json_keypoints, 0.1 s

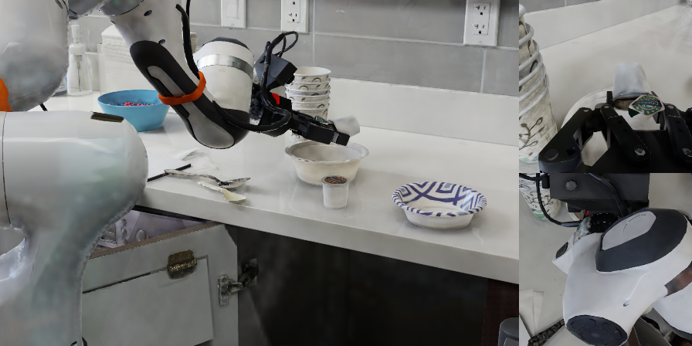R 814 29 83, 68 -64 -36, -68 -73 1, 47. Camera -520 -567 491, 82 47 -31, 50 -87 0
{"arm": {"points": [731.8, 104.8, 126.9, 836.5, 53.3, 83.1, 790.6, 3.9, 83.5]}}

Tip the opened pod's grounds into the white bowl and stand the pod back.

{"arm": {"points": [748.3, 91.9, 178.5, 819.7, 43.3, 94.0, 801.0, 23.3, 94.1]}}
